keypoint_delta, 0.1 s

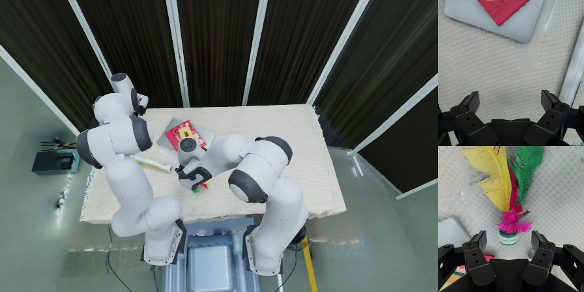R -155 1148 526, -14 98 14, -72 0 -70, 62. L -428 1068 774, 0 100 0, -7 0 -100, 85. Camera 1230, 2 87 50, 100 -2 0

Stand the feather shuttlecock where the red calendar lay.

R503504499495500498501500505 L500500500500500496500500505
